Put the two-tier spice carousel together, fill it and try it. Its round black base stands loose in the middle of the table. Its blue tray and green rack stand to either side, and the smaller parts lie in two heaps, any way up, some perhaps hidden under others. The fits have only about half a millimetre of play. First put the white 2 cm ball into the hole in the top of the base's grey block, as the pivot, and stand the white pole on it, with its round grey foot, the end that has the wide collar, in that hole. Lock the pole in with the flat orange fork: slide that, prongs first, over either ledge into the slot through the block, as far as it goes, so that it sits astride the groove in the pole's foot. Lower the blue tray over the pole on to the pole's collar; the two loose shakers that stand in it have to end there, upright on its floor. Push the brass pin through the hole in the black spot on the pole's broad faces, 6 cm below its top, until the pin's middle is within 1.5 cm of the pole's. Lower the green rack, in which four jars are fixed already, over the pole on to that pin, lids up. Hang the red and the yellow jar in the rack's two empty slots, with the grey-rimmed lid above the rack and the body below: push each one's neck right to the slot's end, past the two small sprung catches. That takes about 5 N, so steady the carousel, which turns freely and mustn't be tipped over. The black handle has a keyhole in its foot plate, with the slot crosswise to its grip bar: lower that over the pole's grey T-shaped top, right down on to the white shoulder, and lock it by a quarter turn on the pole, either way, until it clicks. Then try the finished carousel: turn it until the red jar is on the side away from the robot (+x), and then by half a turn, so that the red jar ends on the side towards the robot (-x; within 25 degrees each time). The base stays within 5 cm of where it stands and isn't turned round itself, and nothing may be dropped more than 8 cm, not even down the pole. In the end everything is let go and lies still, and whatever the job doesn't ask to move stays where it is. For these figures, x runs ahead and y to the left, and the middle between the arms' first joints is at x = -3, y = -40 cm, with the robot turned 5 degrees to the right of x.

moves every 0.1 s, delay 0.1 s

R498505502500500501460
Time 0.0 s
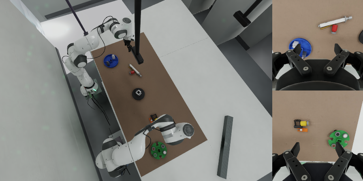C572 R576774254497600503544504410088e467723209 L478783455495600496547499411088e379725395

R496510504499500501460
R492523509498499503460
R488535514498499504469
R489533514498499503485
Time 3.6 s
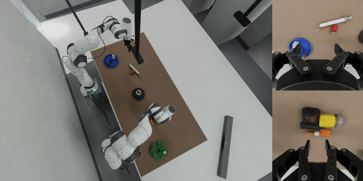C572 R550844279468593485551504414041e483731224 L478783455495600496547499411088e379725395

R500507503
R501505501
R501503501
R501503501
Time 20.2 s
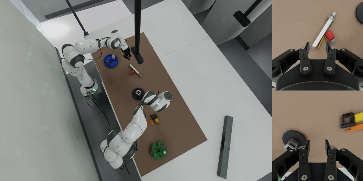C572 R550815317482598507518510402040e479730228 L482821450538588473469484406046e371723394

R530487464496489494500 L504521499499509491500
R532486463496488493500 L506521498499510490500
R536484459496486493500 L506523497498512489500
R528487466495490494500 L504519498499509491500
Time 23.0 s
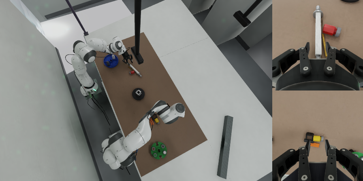C572 R579803289498600501557502418040e480729221 L484848447548569446426500433046e389731409

R498501501 L502500501
R498501501
R499501501
R499501501
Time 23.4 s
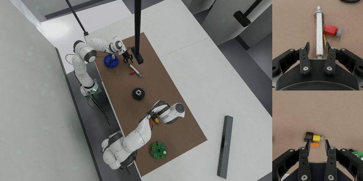C572 R579803288498600501557502418040e479728221 L484848447549569446426500433046e390732410

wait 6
L501502497
L502503495
L505509489
L508514484
L506515487
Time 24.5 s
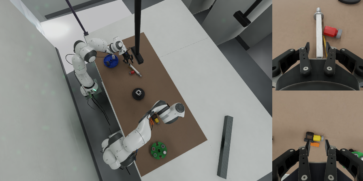C572 R578803289498600501557502418040e479728221 L486848445549568445425500434046e390732410

L506518487
L505518488
L504517488
L503515489
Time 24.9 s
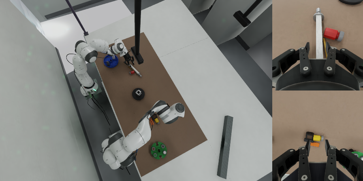C572 R578803289498600501557502418040e479728221 L489852442549567444425499434046e392733410

L503513490
L502512492
L502512492
L502512493
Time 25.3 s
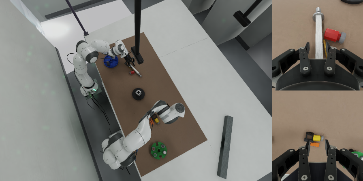C572 R578803289498600501557502418040e479728221 L490854440549567444425499434046e394734411

L501512493
L501511494
L499509495
L499507496
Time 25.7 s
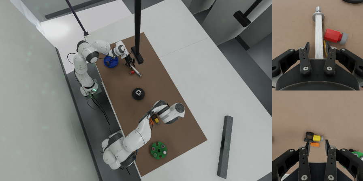C572 R578803289498600501557502418040e479728221 L491855439549567444425499434046e395734411

L498506497
L498505498
L498505498
L498505498
L498505497502499501460
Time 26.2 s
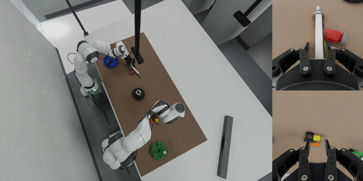C572 R578803289498600501557502418040e479728221 L492856438549568445425500433046e395734411

L497503498501499501460
L497501499500499501460
L497498501500500500471
L498498501500500500479
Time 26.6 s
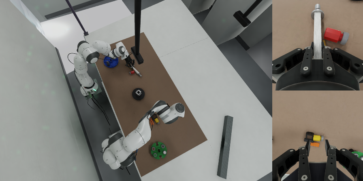C572 R578803289498600501557502418040e479728221 L492858438548569446426500433021e395734410

L498498501500500500479
L498498501500500500479
L498498501
L498498500
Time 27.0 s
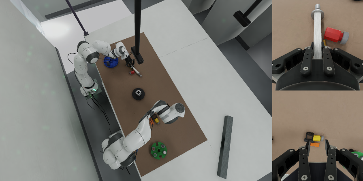C572 R578803289498600501557502418040e479728221 L491858438549569446426500433021e395734410

L498498499
L499498498
L499498498
L500498498
L500498498
L500498498
L500498498
L501498499
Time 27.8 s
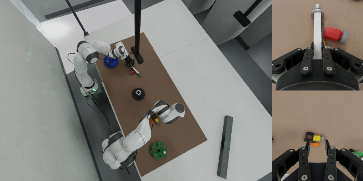C572 R578803289498600501557502418040e479728221 L491858438549569446426500433021e395734410

L501498499
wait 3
L500497500
L500494500
L500484500
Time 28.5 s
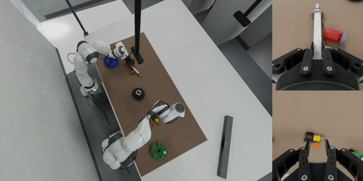C572 R578803289498600501557502418040e479728221 L491857438549568446426500433021e394734409

L500475501
L499467499499498503490
L498462497498496505490
L498465492496492508490
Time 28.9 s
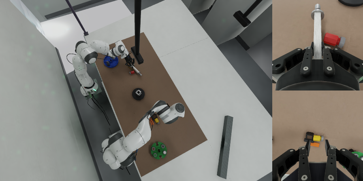C572 R578803289498600501557502418040e479728221 L492850437549568446426500433021e392732408

L499470486494489511490
L499478479491486514490
L500484474490484517490
L501488473490482518490
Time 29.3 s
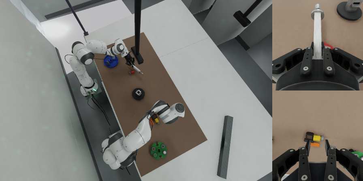C572 R578803289498600501557502418040e479728221 L493839432549568445435486425021e386728403

L502489474490481519490
L502489476490480519490
L502488477491480519490
L502487478491480518490
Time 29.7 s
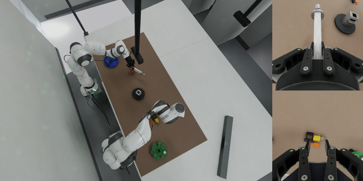C572 R578803289498600501557502418040e479728221 L495835424547569445451468419021e383726399

L503487477491480518490
L503487477491479518490
L503487477491479518490
L503487477491479518490
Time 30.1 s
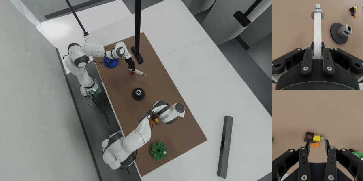C572 R578803289498600501557502418040e479728221 L497830415545571445477450416021e379725395

L503487478491480518490
L501492486495485513490
L502493488495486512490
L502494490495487512490
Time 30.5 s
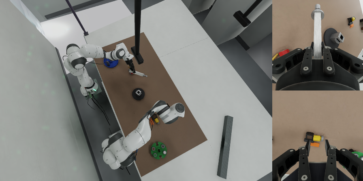C572 R578803289498600501557502418040e479728221 L498826408544571445498440420021e376724392

L502494490495487512490
L502496493498490509490
L503496494498491508490
L502496496499492507490
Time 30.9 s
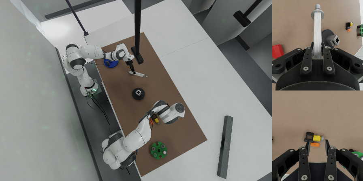C572 R578803289498600501557502418040e479728221 L498824404543572445511436424021e375724391

L502496496499492507490
L503496496499492507490
L503496495499492507490
L503496495499491507490
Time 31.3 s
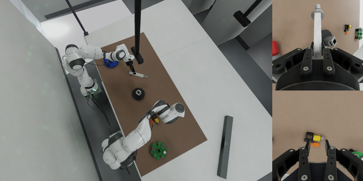C572 R578803289498600501557502418040e479728221 L498823402542572445518434427021e374723390

L503497497500493505490
L502499500501495504490
L502500502501496503490
L501501504502497502490
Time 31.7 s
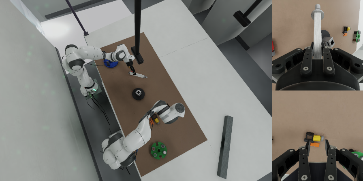C572 R578803289498600501557502418040e479728221 L499822401542572445523433430021e374723389

L501501504502497502490
L501501504502497502490
L501501503502498502490
hold
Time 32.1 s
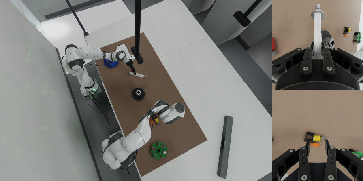C572 R578803289498600501557502418040e479728221 L499823401542574447526434429021e374723389

hold
hold
L502495492496494505490
L504491484493489509490
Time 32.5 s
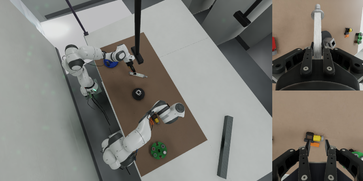C572 R578803289498600501557502418040e479728221 L499822401541574447528435430021e373723389

L505486476490485513490
L506484473489483514490
L507483473489483515490
L507483475489482515490
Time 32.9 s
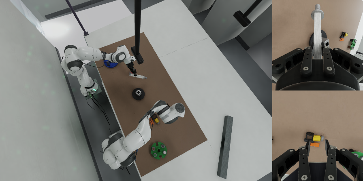C572 R578803289498600501557502418040e479728221 L500819393540574446549433444021e372723387

L508483475489482515490
L509483476489482515490
L510483475488482515490
L510483475488482515490
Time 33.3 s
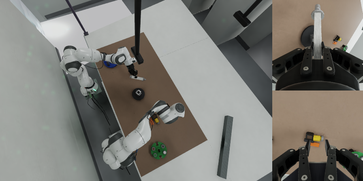C572 R578803289498600501557502418040e479728221 L501814385538575446569438463021e370722385

L510483475488482516490
L509482475488483516490
L509482474488483516490
L509482474487483515490
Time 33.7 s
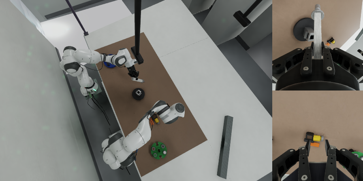C572 R578803289498600501557502418040e479728221 L503810378538575445584447485021e369722384

L508482473487483516490
L508482473487483516490
L508481472486483516490
L508481472486483516490
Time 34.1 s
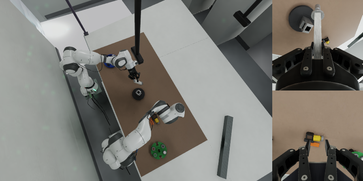C572 R578803289498600501557502418040e479728221 L505806370537574444592461509021e369722382

L508481473486483516490
L508481474487484514490
L507484480489488511490
L506487482490490510490
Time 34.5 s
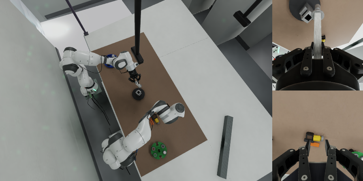C572 R578803289498600501557502418040e479728221 L506802362536573442593476529021e368722382

L506489485490490509490
L506491485490491509490
L506491487491493507490
L506494487491492507490
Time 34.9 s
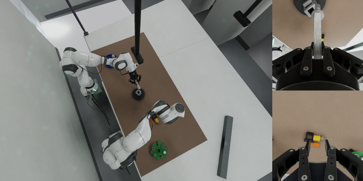C572 R578803289498600501557502418040e479728221 L507801359536573442591486538021e368722381

L507496488490491508490
L507497489491492507490
L508499491491493506490
L508501493492494504490
